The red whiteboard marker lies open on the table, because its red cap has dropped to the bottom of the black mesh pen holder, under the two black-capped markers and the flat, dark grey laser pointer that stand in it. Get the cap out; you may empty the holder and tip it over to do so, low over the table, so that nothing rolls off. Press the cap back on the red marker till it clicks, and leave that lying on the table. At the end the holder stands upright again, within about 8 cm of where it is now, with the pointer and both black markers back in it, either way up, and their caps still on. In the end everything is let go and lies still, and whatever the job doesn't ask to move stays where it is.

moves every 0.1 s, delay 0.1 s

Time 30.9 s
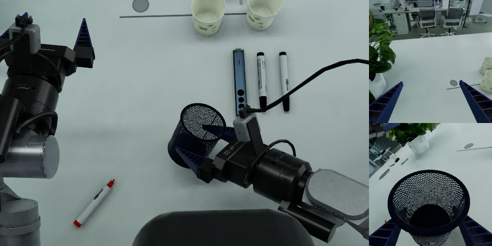C576 R502760311421534551561537570086e605701241 L445725357511527596599500488104e439722227

R490521520527489482490
R493523516520493486490e476523492
R500525508509498493490e479520486
R502522503502500498490
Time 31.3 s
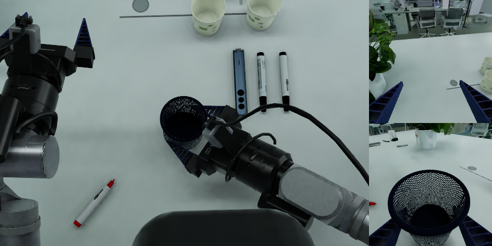C576 R498768317421534551554500584086e596707242 L445725357511527596599500488104e439722227

R503518501
R504513501
R503506500500500499519
R502503499500500499519
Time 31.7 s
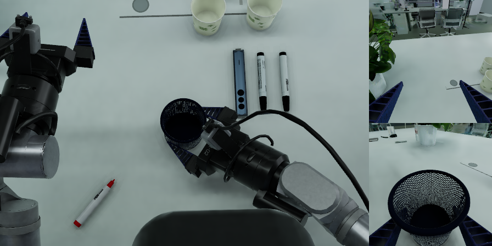C576 R498773318421534552555500583089e592712237 L445725357511527596599500488104e439722227

R501501499500500500515
hold
R501502499
R501503499
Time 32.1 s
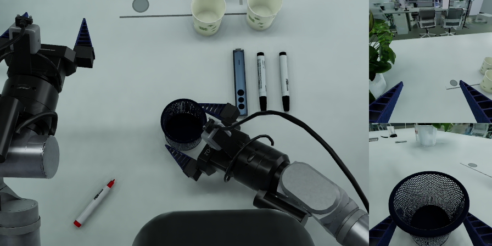C576 R498772318421534552555499584103e591712237 L445725357511527596599500488104e439722227

R501502499
hold
hold
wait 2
R500492500499504499500 L500504492498501501460
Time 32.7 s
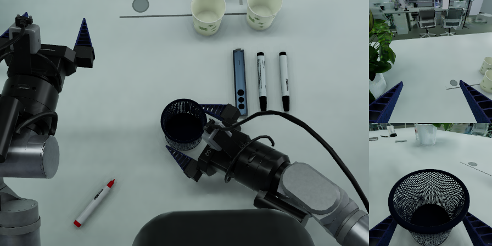C576 R499773318421534552555500583103e593709241 L445725357511527596599500488104e437722225

R500484501497508497500 L500508485497502501460
R490466501498509497500e521453566 L501517467494505503460e470495473
R496474496497509495500 L501513475495504503464e469494479
R498467494494514493500 L501517469494505504477
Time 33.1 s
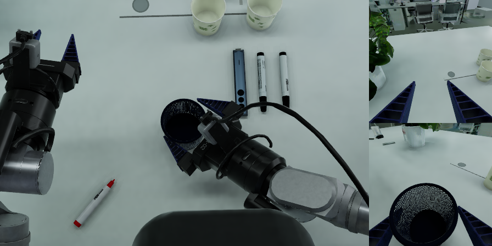C576 R498764319432540562568501574103e598698257 L444730348514533593599502484045e430720218

R504462489493514487500 L503523455491508504491
R501456482493508483500 L500531443489509505500
R515475470491496476460 L501529443489509505500
R522488463489484471460 L501529443489509505500
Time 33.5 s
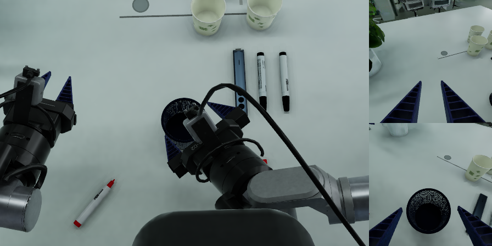C576 R503752311454563562575490566091e596684271 L445741327523547585596505472037e420714204

R534502468488478469460 L501529443490510505500
R536506473487474471466e500454517 L501529443490510504500
R543515482486473473478e502459510 L500530443489510504500
R545520490485473476491 L501529442489510504500
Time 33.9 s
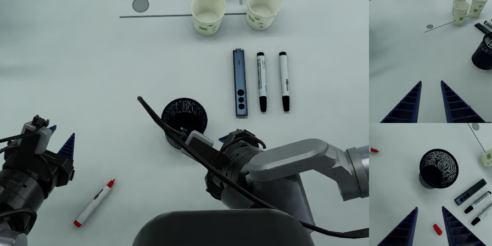C576 R519757298471591531537481591038e595666280 L446753304531560573590505457037e411703190

R549525500484474479500 L501529442490510504500
R548528505484475482500 L501529442490511504500
R537522509489484488500 L500529444490510503500
R524514508493491493500e498509501 L500528446490510503500
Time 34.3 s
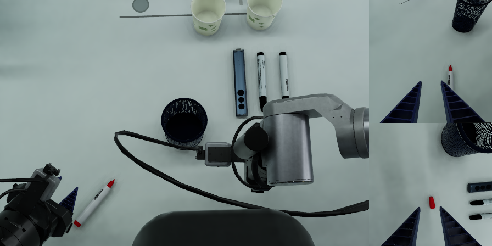C576 R537767297490599502499497600038e593658283 L447764281538571559582503443037e404691182

R511506504497496496500e501510498 L500521460493507502500
R503503501 L500513475495504501500
L500506488497502500500
L500502496
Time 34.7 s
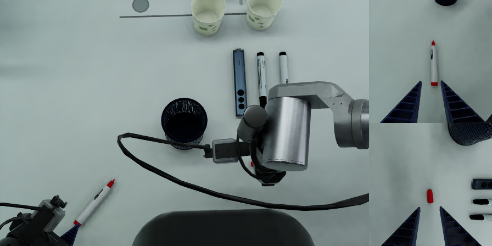C576 R539769298493600499496500600038e592660283 L447770269541576550577500437037e401684180

hold
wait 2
R501504500500499500500 L502504501
R501509499500498500500 L504508502
R500518498500497500500 L508515505
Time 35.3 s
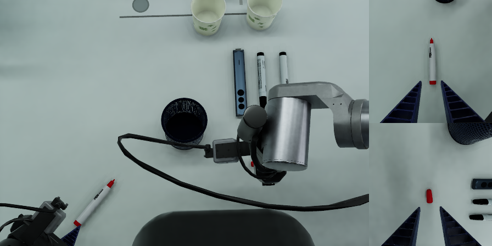C576 R540771298493600500494500600038e592662283 L448772269541577550577500437037e402686181

R500525498500497500500 L510521507
R501525498e498521496 L509521507
R501522498e499521495 L506520506
R500515499 L504514505
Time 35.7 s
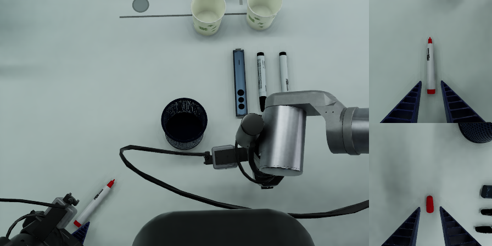C576 R540780298493600500492500600038e590668282 L451780272541577549577500437037e405692183

R499509500 L503508504
R499504501500499501463 L501503502501499500463
R499501499500499501463 L500501501501499500463
R501500499500500500477 L500500500500500500478
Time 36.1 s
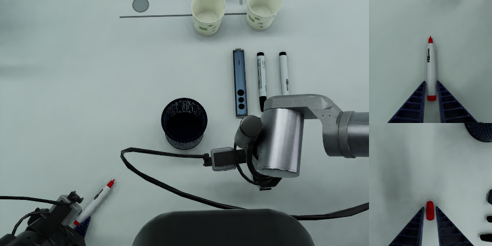C576 R539782298493600500491500600015e590671282 L452782273541576550578500437016e406695184

R500500499500500500486 L500500500500500500484
R500500499500500500486 L500500500500500500484
R501500499500500500486 L500500500500500500484
hold
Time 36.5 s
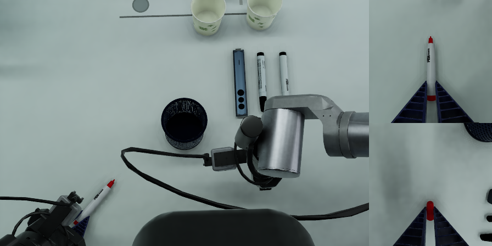C576 R539782298493600500491500600015e590671282 L452782273541576550578500437016e406695184

hold
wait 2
R499495500 L500495500
R499489500 L500489500
R494482501500510500490 L501482501499501500490
